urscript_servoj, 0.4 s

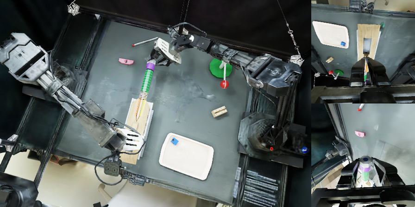R joints -32 29 -3 57 42 16, 187 83 115, -23 70 -68, 1 -69 -72, 35. L joints -27 13 -6 7 79 55, -166 69 188, 8 -11 -99, -11 99 -12, 0. Camera -204 -40 936, 24 7 -97, 26 -97 0
servoj([-0.5581, 0.5063, -0.0437, 0.9875, 0.7417, 0.2846]) # right
rq_move(112) # right
servoj([-0.4676, 0.2215, -0.0981, 0.1234, 1.3763, 0.9521]) # left
rq_move(255) # left

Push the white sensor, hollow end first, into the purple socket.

servoj([-0.5607, 0.5046, -0.0418, 0.9774, 0.7365, 0.2977]) # right
rq_move(130) # right
servoj([-0.4141, 0.2208, -0.1708, 0.1161, 1.4519, 0.8064]) # left
rq_move(247) # left
